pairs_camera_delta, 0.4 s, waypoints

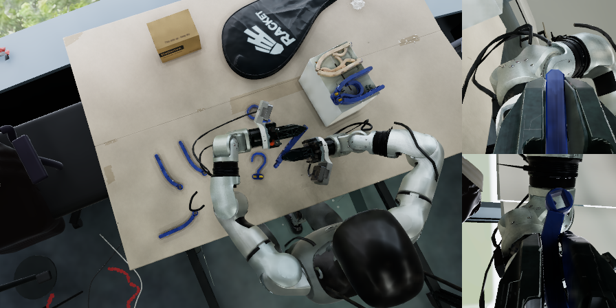R 136 8 792, -95 21 -23, 22 -7 -97, 11. L 175 -63 787, 98 -20 0, 4 18 -98, 10. Camera 942, 0 -18 -98

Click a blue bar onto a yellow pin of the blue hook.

R: position x=-1 y=-1 z=+1 rotation rx=+0.9 ry=+0.3 rz=+0.4 grip=-11 | L: position x=+3 y=+1 z=+1 rotation rx=-0.3 ry=-0.1 rz=+0.6 grip=+12
